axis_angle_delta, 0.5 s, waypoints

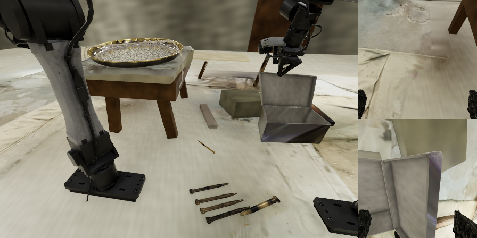R 424 -203 250, 35 4 -94, 94 0 35, 78. L 274 585 313, 83 1 -56, 0 -100 -1, 94. Camera -254 80 385, 85 12 -51, 15 -99 1

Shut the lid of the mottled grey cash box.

right position: 2.5 0.7 -5.3; rotation: -0.60 -0.12 0.79 3.1; gripper: 7.7
